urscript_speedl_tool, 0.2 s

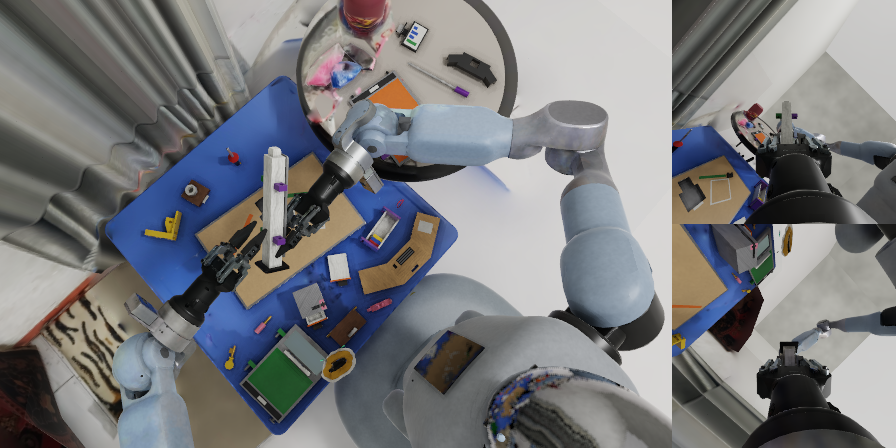R -108 979 104, -63 0 -78, 55 -71 -45, 30. L -137 930 134, 64 0 77, 55 -70 -46, 39. Camera 1304, 0 99 15, 100 0 0

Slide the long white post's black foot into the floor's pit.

speedl(in_tool([0.000, 0.000, 0.000, 0.00, 0.00, 0.00]), a=5) # right
rq_move(255) # right
speedl(in_tool([0.002, 0.000, -0.002, 0.00, 0.00, 0.00]), a=5) # left
rq_move(159) # left
